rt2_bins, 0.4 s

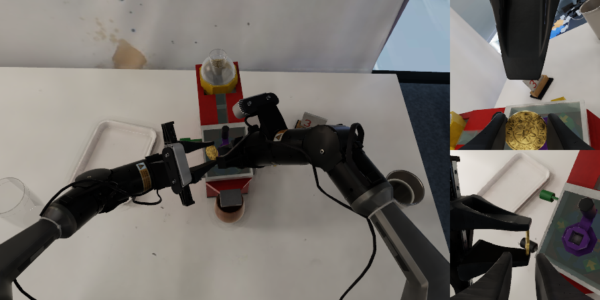R 325 -28 287, 34 64 -69, 56 -73 -40, 18. L 337 12 250, 50 -82 -27, -75 -25 -61, 33. Camera -5 -18 854, 50 0 -86, 2 -100 1

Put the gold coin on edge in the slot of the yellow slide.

0 128 128 128 128 128 128 209 128 128 128 128 128 128 184
